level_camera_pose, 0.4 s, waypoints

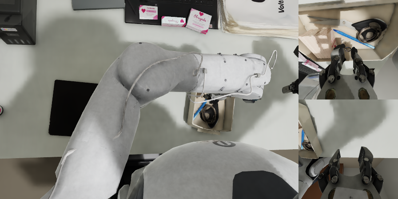R 620 730 158, 0 100 1, 100 0 3, 59. L 349 800 153, 0 100 1, -21 1 -98, 17. Camera 861, 18 97 15, 98 -18 0
R655682290500600501600500503059 L587700288500600501479501402017

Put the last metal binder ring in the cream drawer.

R655682290500600501600500502059 L587708288500600501479501402000
